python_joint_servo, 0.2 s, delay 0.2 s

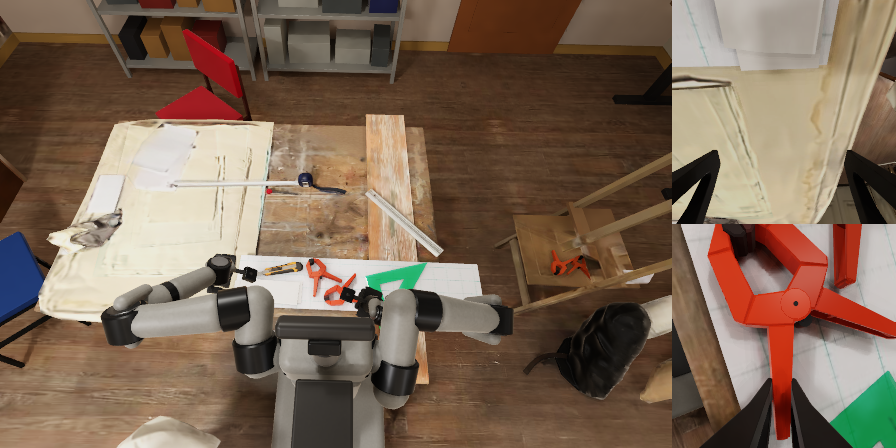R joints -34 67 -88 -129 16 31 11, 262 -92 37, 39 39 -83, 91 -32 27, 12. L joints -39 95 -66 -135 -23 37 -58, 290 372 118, 0 26 -96, -100 2 0, 89. Camera -192 -17 1304, 52 1 -86, 3 -100 1
right.servo_j([-0.598, 1.175, -1.539, -2.251, 0.277, 0.535, 0.197])
right.gripper.move(0.012)
left.servo_j([-0.675, 1.666, -1.147, -2.353, -0.409, 0.649, -1.020])
left.gripper.move(0.089)

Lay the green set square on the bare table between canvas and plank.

right.servo_j([-0.594, 1.176, -1.538, -2.254, 0.273, 0.540, 0.198])
right.gripper.move(0.070)
left.gripper.move(0.090)
